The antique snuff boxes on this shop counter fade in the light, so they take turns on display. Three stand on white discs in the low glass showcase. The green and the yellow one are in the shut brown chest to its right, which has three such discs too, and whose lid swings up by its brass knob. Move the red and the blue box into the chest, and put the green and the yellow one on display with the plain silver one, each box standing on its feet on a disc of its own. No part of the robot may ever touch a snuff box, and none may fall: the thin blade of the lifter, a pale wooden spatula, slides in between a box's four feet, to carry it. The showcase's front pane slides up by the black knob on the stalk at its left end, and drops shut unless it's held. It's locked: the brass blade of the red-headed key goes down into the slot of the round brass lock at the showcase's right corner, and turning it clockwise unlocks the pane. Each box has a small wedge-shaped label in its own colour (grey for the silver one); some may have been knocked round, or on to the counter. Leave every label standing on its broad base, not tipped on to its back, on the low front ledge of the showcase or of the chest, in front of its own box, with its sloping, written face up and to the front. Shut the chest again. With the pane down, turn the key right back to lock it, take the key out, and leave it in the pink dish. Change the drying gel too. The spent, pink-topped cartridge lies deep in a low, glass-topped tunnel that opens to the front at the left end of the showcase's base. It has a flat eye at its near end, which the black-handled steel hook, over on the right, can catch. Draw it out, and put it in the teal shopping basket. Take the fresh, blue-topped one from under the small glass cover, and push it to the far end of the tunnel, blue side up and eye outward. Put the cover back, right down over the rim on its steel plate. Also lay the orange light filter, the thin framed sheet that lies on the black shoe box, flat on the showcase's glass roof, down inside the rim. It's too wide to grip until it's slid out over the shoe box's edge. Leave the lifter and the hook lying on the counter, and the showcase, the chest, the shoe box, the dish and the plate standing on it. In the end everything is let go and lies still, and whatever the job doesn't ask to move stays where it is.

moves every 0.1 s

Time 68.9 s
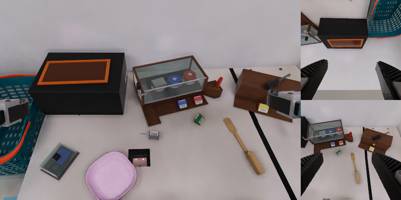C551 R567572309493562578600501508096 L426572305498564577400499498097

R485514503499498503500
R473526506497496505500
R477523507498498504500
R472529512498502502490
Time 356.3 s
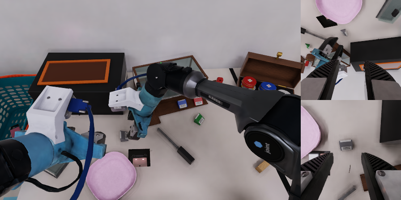C551 R481640332462593498493499600054 L461600305514577562402500522048

R483494495500490502500
R491493494499496502500
R493493496499498503500
R493493496499498503500
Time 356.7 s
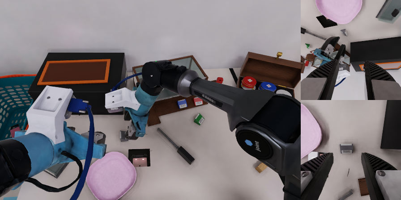C551 R480640331462593496488500599054 L461600305514577562402500522048

R493493496499498503500
R494493497
R496495498
R498498499
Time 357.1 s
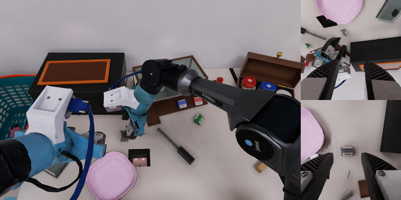C551 R478638331460592495487500599054 L461600305514577562402500522048

hold
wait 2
R497509499
R494518498
R491527498501501500500
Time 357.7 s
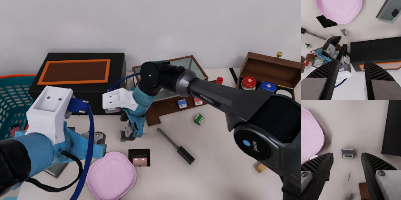C551 R477640330460592494486500599054 L461600305514577562402500522048

R491534499
R493531500
R495526501
R497516501
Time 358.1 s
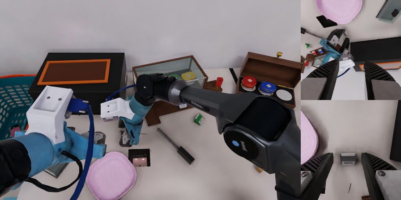C551 R474649330460592495486500599054 L461600305514577562402500522048

R499509501
R500505501
R501504501
R501504501
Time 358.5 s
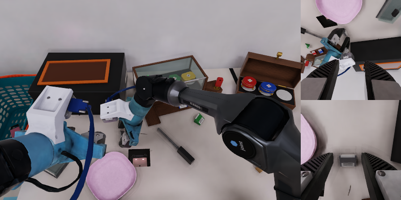C551 R474650330460592495486500599054 L461600305514577562402500522048

R501504501
R501504501
R501503500
hold
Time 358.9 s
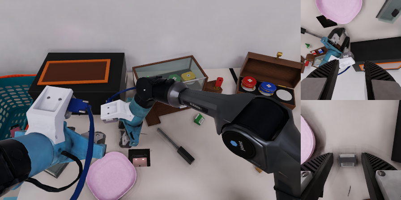C551 R474651330460592495487499599054 L461600305514577562402500522048

hold
hold
hold
R500500500499500500460
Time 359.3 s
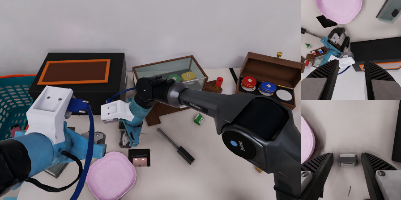C551 R474651330460592495487499599049 L461600305514577562402500522048

R500500500500500500460
R500500500500500500460
R500499501500500500467
R500499501500500500467
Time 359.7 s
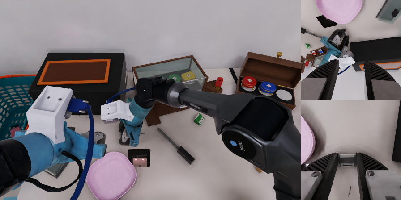C551 R474651330460592495487500599033 L461600305514577562402500522048

R500499501500500500467
R502484501500501500490
R505468501500502500490
R524455501500515500490
R543446503500526500490
R560452507500537500490
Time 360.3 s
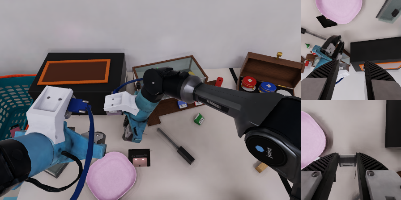C551 R481638328460592500503501600033 L461600305514577562402500522048

R568461512500543500490
R564475520501546500490
R558484527501546500490
R546498539502546500490
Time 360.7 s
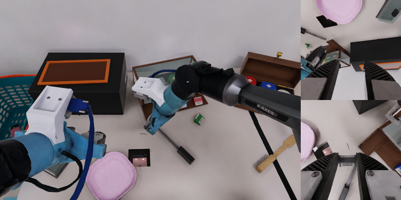C551 R500630332465592518550502587033 L461600305514577562402500522048

R538507548502546500490
R528519558502546500490
R521529565502546500490
R515536563502541501490
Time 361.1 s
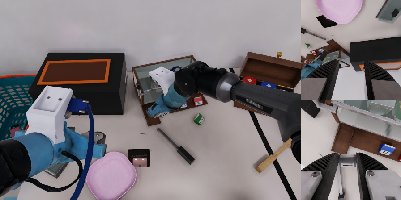C551 R509638348480593532586501552033 L461600305514577562402500522048

R511536558503535501490
R507530539503522501490
R504524524504512501490
R502511514504504501490
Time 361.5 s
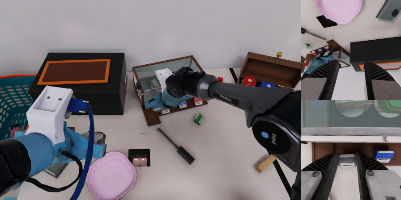C551 R511649359488592537596501529033 L461600305514577562402500522048

R501503509503502501490
R502500506
R503499505
R504499505
R504499505
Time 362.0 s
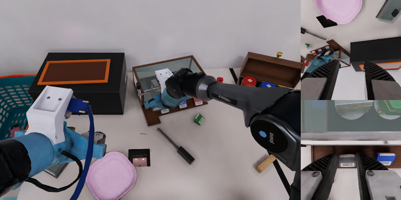C551 R511650360488592538596501529033 L461600305514577562402500522048

R503499504
R502499503
hold
hold
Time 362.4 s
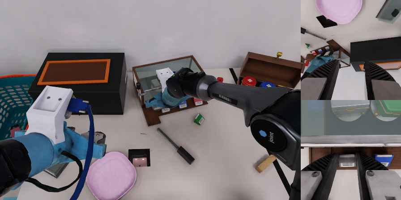C551 R511650361489592539596500528033 L461600305514577562402500522048

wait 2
R499500500500500500515
R500500500500500500515
R499500500500499500514
hold
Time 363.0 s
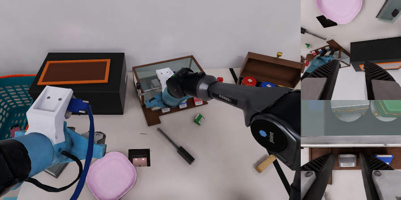C551 R511650361488592539596500528047 L461600305514577562402500522048

hold
hold
hold
R501486496
R502472492
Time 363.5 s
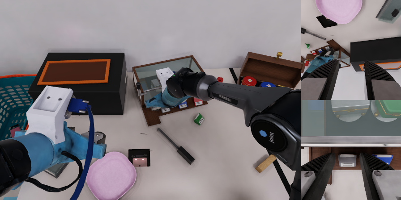C551 R512649361489592539596500529048 L461600305514577562402500522048

R521459484
R539452478500501500500
R561462481
R575476485
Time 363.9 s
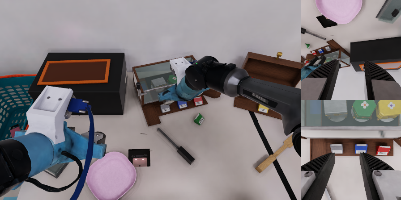C551 R525634357488590541596499529048 L461600305514577562402500522048

R568496509497501499500
R555508530
R534512535
R521511531499500500500
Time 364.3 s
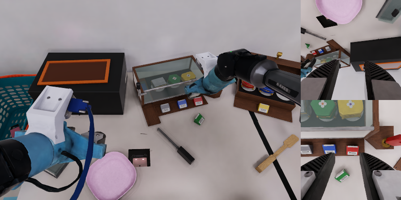C551 R543636365490592539596499527048 L461600305514577562402500522048

R508506517
R501502507
R498499502
R497498501
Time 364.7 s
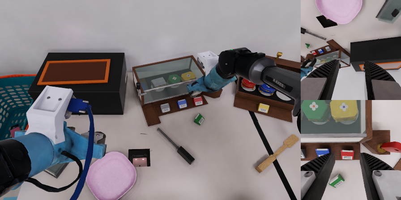C551 R545638367490592539596498528048 L461600305514577562402500522048

R498498501
R498498500
R498499500
hold
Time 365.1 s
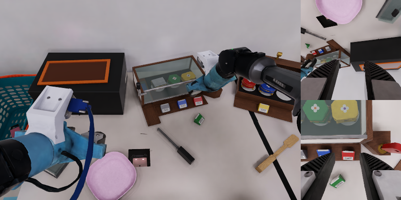C551 R544637368490591539596499527048 L461600305514577562402500522048

hold
hold
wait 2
R499510499496501499500
R498519499492503498500
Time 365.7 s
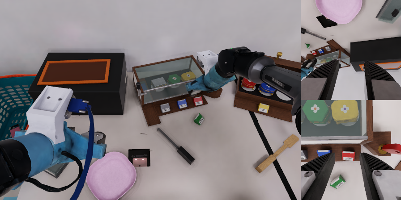C551 R544638368490592538596500527048 L461600305514577562402500522048

R498527500491504498500
R498531500492505498500
R499527501495503498500
R498521503498501498500
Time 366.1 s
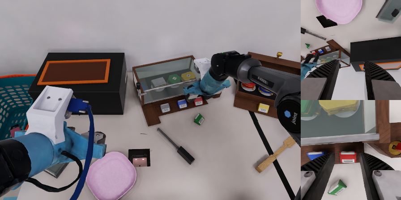C551 R544648368492595529598501522048 L461600305514577562402500522048

R498511503
R498503504
R498499504
R499499504
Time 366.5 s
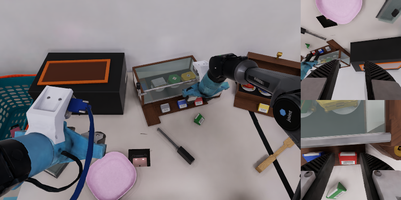C551 R544650368493596528598501522048 L461600305514577562402500522048

R499499503
R499499502
hold
hold
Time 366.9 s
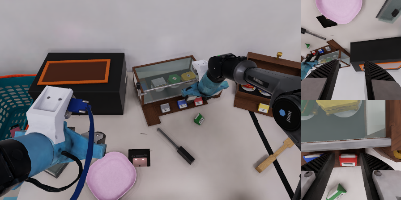C551 R544650369493595530597500522048 L461600305514577562402500522048

hold
hold
R500500499500500500460
R500500499500500500460
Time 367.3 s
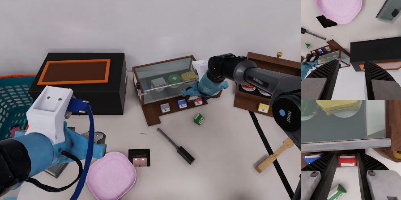C551 R544650369493595530597500522034 L461600305514577562402500522048

R500500499500500500465
R500500499499500500467
R500500499499500500467
R500500499500500500467
R503485499500501500490
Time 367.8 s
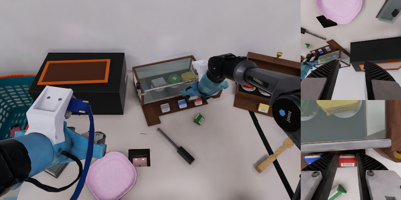C551 R544650369493595530597500522033 L461600305514577562402500522048

R505469499499502500490
R526453498499510500490
R545442499500517500490
R569452498501526500490
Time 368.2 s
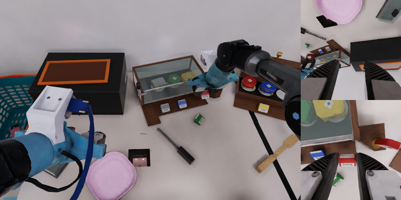C551 R551637368496595530599500512033 L461600305514577562402500522048

R584466497500531500490
R587497497500532500490
R585522496499531500490
R570540496499526500490
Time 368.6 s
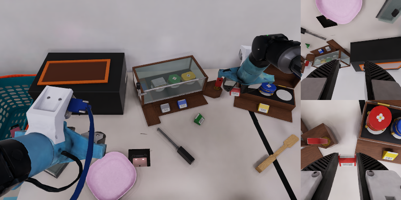C551 R577635367507595530597500478033 L461600305514577562402500522048

R556547498500521500490
R534543501500512500490
R518535502501506500490
R507520502
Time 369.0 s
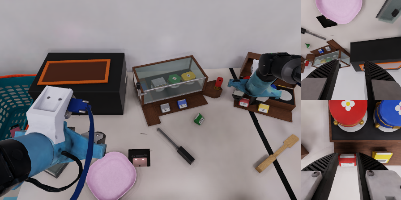C551 R588648366511595528593500464033 L461600305514577562402500522048

R504509502
R504504501
R504502500
R504503500
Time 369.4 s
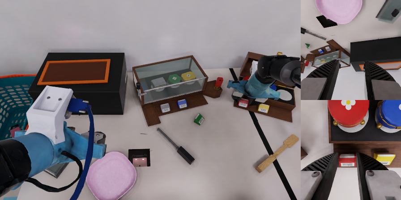C551 R588649366511595529593500464033 L461600305514577562402500522048

R504503499
R503502500
R502502499
hold
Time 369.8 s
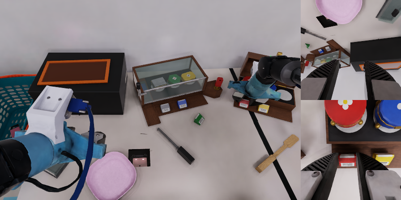C551 R589650366511595529593500464033 L461600305514577562402500522048

hold
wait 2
R500500500500500500515
R500500500500500500515
R500500500500500500514
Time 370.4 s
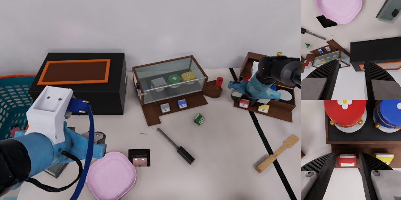C551 R589650366511595529593500464046 L461600305514577562402500522048

hold
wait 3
R499490499
R498480497
R509468491
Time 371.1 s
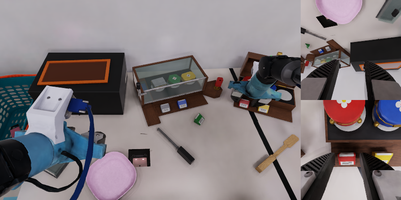C551 R589648365512595528593499464047 L461600305514577562402500522048

R520457487
R532464484501500500507
R539476483500500501507
R532487486500500501506
